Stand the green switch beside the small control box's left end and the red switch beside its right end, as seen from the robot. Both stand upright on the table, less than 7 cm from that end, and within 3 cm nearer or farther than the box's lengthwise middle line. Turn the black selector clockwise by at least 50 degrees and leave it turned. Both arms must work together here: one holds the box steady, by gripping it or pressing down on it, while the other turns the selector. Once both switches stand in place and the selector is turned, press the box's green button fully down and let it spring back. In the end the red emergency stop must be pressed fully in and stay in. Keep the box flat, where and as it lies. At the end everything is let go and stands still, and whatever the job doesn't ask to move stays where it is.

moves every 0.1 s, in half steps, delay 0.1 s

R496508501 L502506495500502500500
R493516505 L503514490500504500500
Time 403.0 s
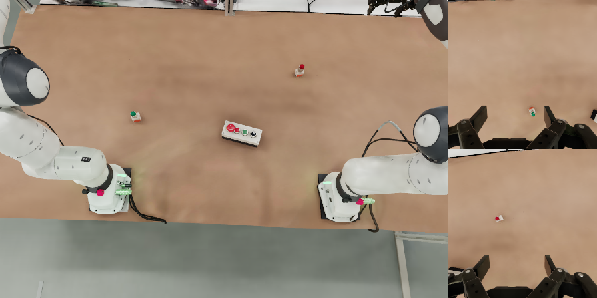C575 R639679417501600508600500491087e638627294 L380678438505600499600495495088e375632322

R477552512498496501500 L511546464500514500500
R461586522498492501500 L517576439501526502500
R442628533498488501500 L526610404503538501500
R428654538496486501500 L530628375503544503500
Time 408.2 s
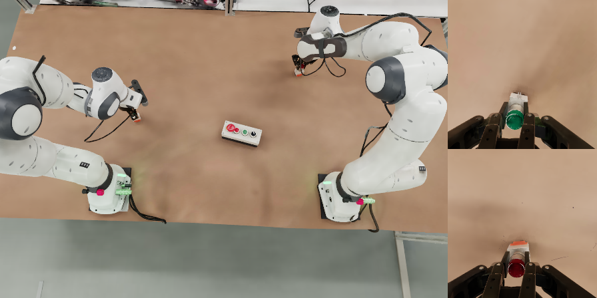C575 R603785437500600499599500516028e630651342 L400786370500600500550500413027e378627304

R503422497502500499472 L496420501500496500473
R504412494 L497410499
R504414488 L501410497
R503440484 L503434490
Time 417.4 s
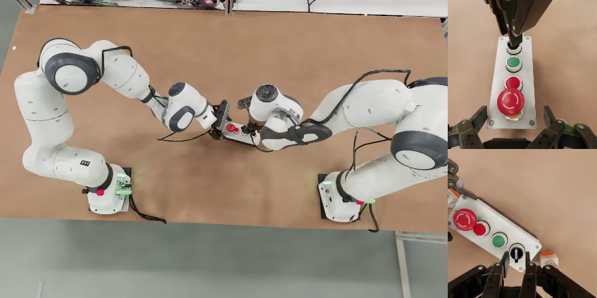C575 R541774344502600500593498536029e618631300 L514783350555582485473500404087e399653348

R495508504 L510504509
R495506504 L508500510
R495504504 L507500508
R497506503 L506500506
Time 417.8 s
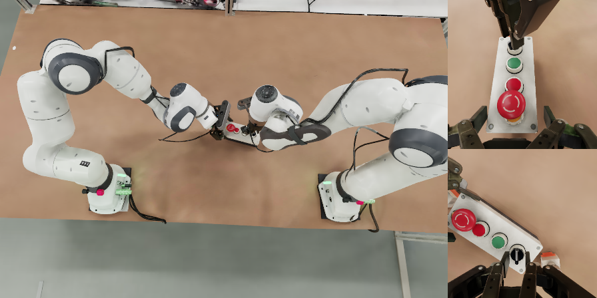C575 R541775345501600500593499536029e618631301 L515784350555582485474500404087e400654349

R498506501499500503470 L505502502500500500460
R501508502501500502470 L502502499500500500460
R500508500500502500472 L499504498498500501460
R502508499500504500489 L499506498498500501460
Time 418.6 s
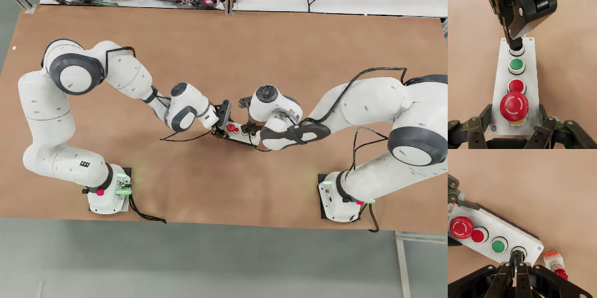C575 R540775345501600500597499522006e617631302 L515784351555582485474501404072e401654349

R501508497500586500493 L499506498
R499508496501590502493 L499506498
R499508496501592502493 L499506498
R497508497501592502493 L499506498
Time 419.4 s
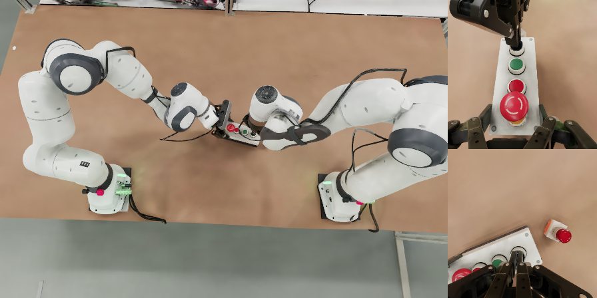C575 R541775345502600499578498438006e617631301 L515784351555582485474501404072e401654349

R493502498502518506493
R491500499502510506493 L499500498
R491500499502506506523 L499500498498500501516
R491498499502504506523 L499498498498500501516
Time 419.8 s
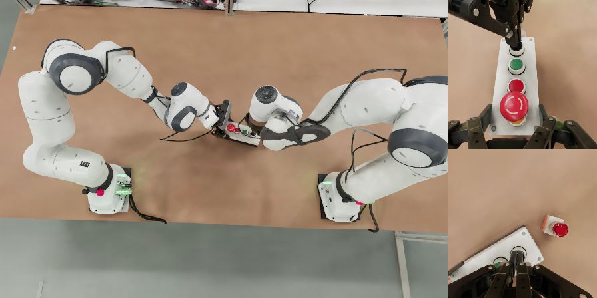C575 R541775345502600499571498429006e617631301 L515784351555582485474501404072e401654349

R492486501502502506523 L499488498498500501516
R499476496499500503511 L500474500500500500511
R509440490 L501438502
R517402488 L500406500
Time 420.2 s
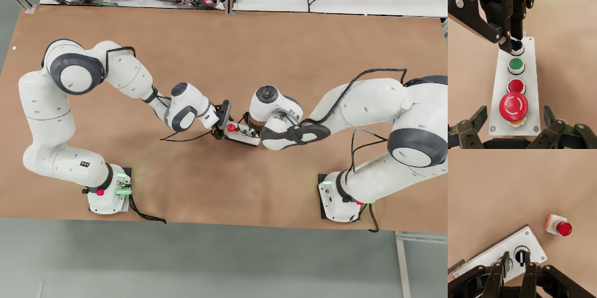C575 R540775346500600500570500428029e618631300 L516784350555582485474500404088e400654349

R552376480 L499398498
R585362470 L496402501
R622382460504498501540 L511432494504498505460
R645410449505498502540 L530456488504498505460
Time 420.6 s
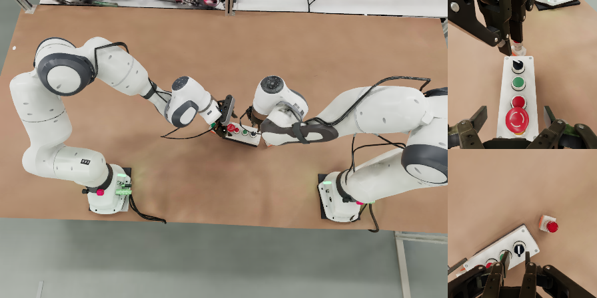C575 R544762346501600498569498428030e624629290 L520773350557581483473499404087e398650346

R648444444505498502540 L548474481503498503460
R637468444503498503540 L562482478503498503460
R607480450501498504530 L560486483503498503460
R582486456500498506518 L553486488503498503460
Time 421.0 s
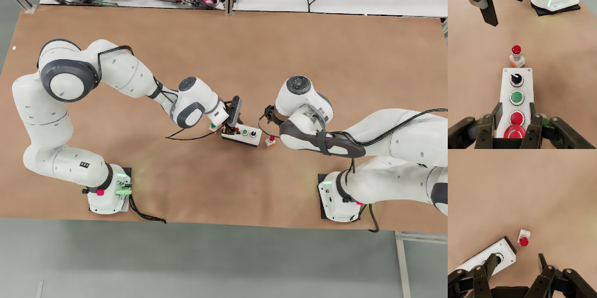C575 R563755342503600500569498428076e637628271 L527770347556581484473499404038e402648342

R551486465498498507505 L539486495503498501469
R532486470498496507500 L525490500501498502484
R516486473498496507500 L512506504500498500495
R510486475498496507500 L504520505
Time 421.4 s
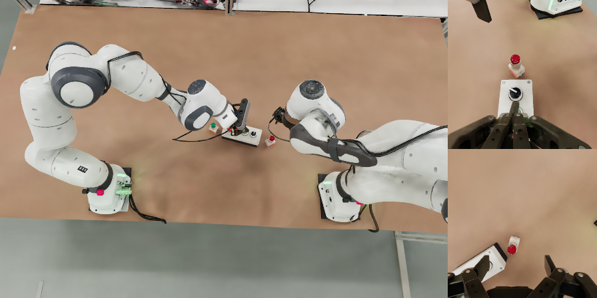C575 R571754340503600501569499428087e643630264 L533770345555582485473500404000e408649340

R507488477496498508500 L501528504
R507486477496498508500 L504526505
R507486483499498504500 L506516504
R505484490 L508508504
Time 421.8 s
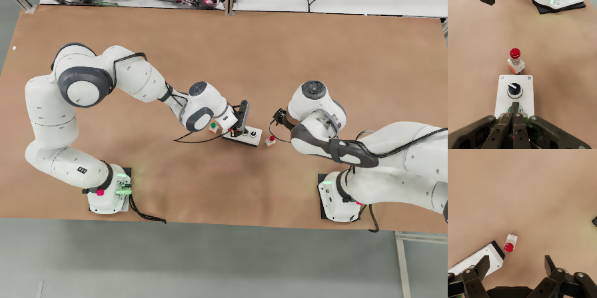C575 R571755337502600499570498428087e644630262 L533776345554582484475498403000e410652341

R502486495 L506502504505502496500
R500492500 L506502504506502498500
L504506505506502498500
L503510503
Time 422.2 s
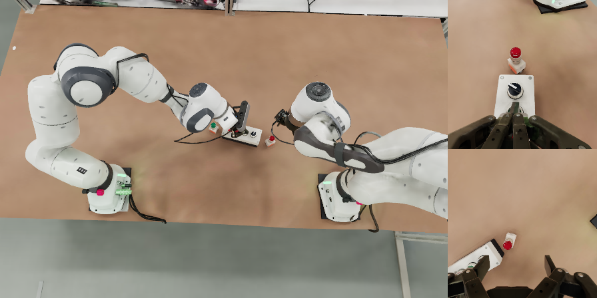C575 R572752336500600500570500429087e647632259 L533777345555582484475498403000e411653342

R497504503 L501512504
R497504503 L499512503
R497504503 L497512503
R497504503 L497512503
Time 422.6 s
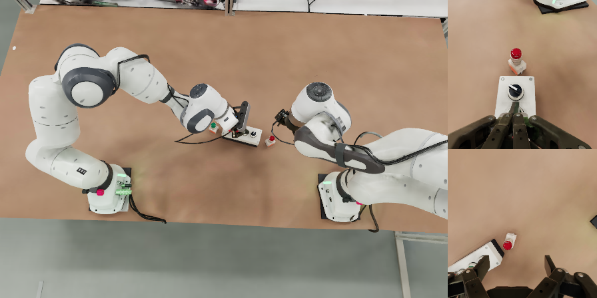C575 R572752336500600500570500429087e647632258 L534777345555582485475499403000e412653341

R497504503 L497512503
R497504503 L497512503
R497504503 L497512503
R497504503 L497512503
R497504503 L497512503
R497502503 L497512503
R497502503 L497512503
R495500504 L497512503
R495498504 L497512503
R495498504 L497512503
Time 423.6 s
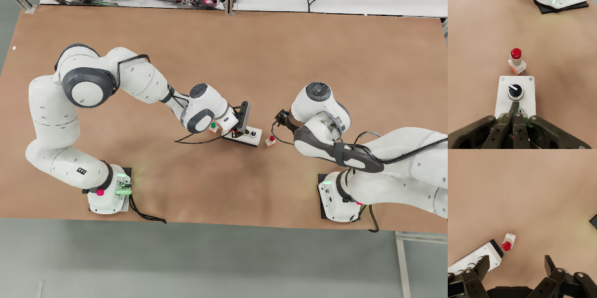C575 R572753336501600500570499428087e646632259 L534777345555582485475499403000e412653341

R496498501 L497512503
L497512503
L497512503
L497512503
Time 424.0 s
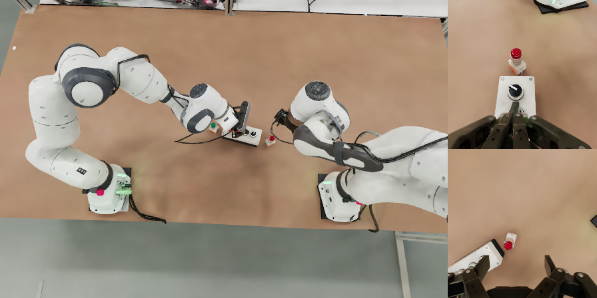C575 R572753336500600500570500429087e646631260 L534777345555582485475499403000e412653341

L497512503
L497506503
L497498503
L497476503
L497452503
L493440505
L487432505
L455442511
L428454519
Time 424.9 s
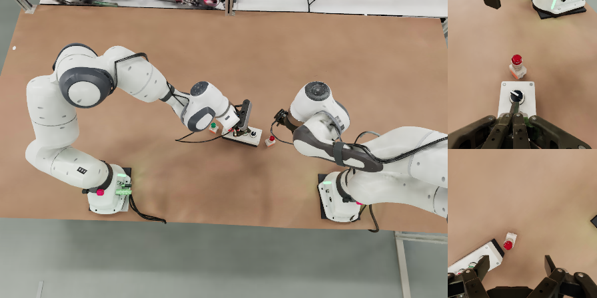C575 R572753336501600500570500429087e646631259 L535772345556581485474499403000e410651341

L400470522
L381480524
L392492519505504502500
L411500512505504502500
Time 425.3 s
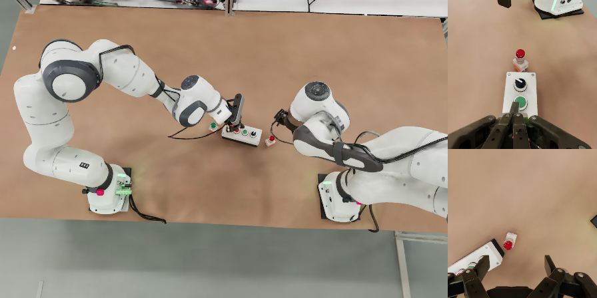C575 R572753336501600500570500429087e646631259 L526769349557581484476498403000e402649343

L441512501507504502500
L465522495507504502500
L480518492508504499500
L488516496508504499500
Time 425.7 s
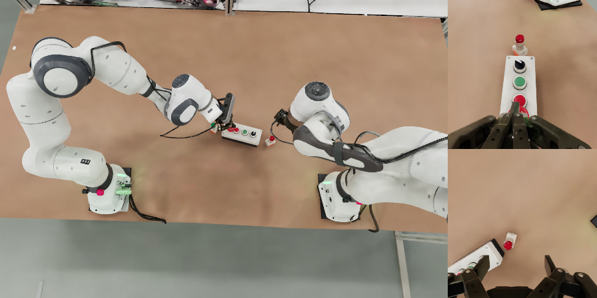C575 R572753336501600500570500429087e646631259 L518773351555582483476497403000e397648345

L493512498508504497500
L493510498506504498500
L493512498506504498500
L493512498506504500500
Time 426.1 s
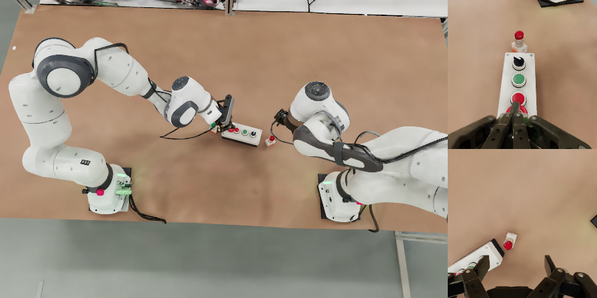C575 R572753336501600500570500429087e646631259 L518775350555582484476497403000e398649345

L494510500506504498500
L491514499506504500500
L491514499504504501500
L489514500504506501500
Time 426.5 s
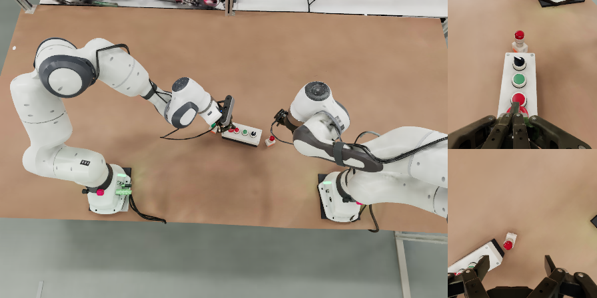C575 R572753336501600500570500429087e646631259 L518775350556582485476498403000e398649345

L489512498504506501500
L489510498504506501500
L487484498
L487456498
L473412501
L456370509
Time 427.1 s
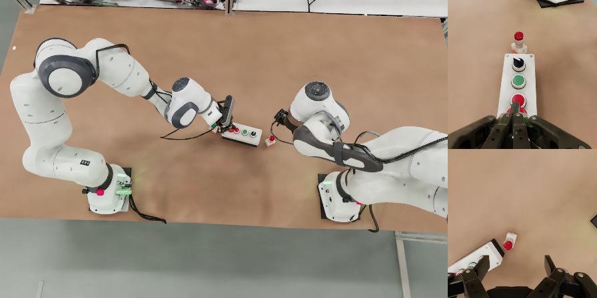C575 R572753336501600500570500429087e646631259 L519774350556581484475498403000e396648345

L417362523508502504540
L378376532509500507540
L359426528510498511540
L361468521511500513540
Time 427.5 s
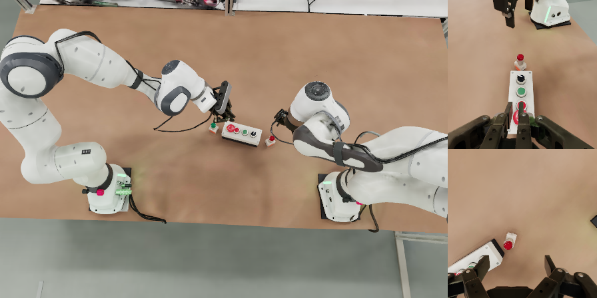C575 R572753336501600500570500429087e646631259 L514751353560578482474497404019e381642340

L391502510508500512540
L424516501508502510540
L454518497507502508537
L472514493506504506525
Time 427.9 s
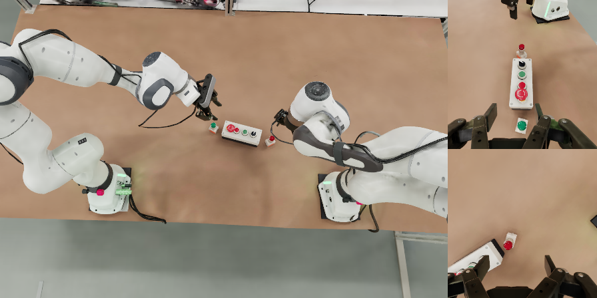C575 R572753336501600500570500428087e646631259 L501748356558580483476498403068e369637334

L479512495508504506513
L482510496508504506500
L480510496508504506500
L480510498508502506500
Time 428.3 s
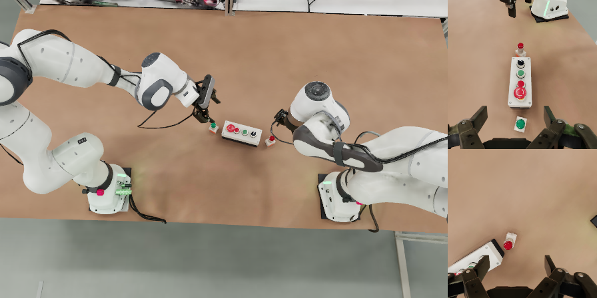C575 R572753336501600500570500428087e646631259 L500748355558580483475498403087e368637333

L481512500506502506500
L484510503506500506500
L491508505506500504500
L497504503
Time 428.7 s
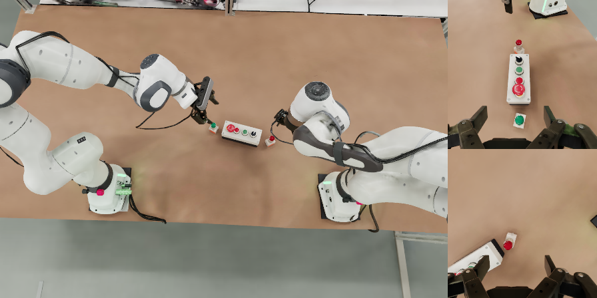C575 R572753336501600500570500428087e646631259 L498749355556581484474499403087e368636331

hold
L503498501
L504496501
L504496501
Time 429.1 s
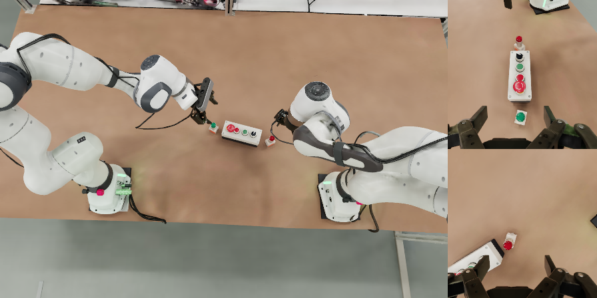C575 R572753336501600500570500428087e646631259 L497750355554583486473501404087e369635330

L504496501
L504496501
L504496501
L504496501
L504496499
L504496499
L504496499
L504496499
L504498499
L504498499
L503498497
L503498497
hold
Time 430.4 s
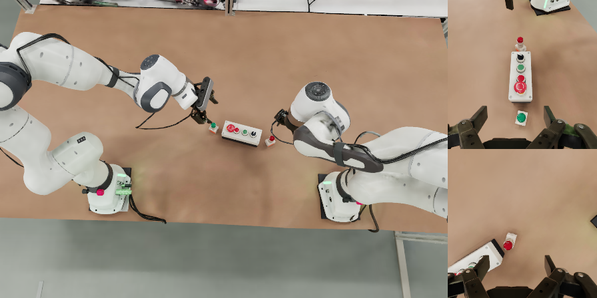C575 R572753336501600500570500428087e646632259 L497749356555582486474501403087e369635330

hold
hold
hold
hold
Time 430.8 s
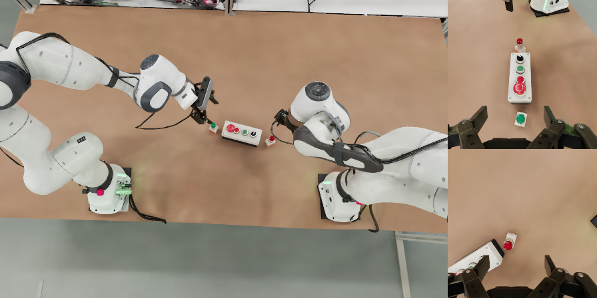C575 R572753336501600500570500428087e646632259 L498749355556582485474500403087e369636330

done
